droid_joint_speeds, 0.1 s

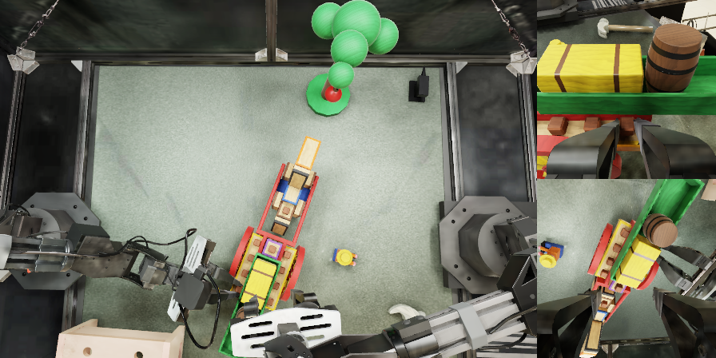R joints 19 18 -18 -16 88 -75, -88 -12 226, 22 14 -96, -12 99 12, 53. L joints -8 0 56 24 -26 -14, -89 64 102, -30 -82 -49, -94 34 -1, 11. Camera 14 -3 861, 15 1 -99, 1 -100 0

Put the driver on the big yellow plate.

[0.00, -0.58, 0.99, -0.15, -0.63, -0.60, 0.09, 0.00, 0.00, 0.00, 0.00, 0.00, 0.00, 1.00]
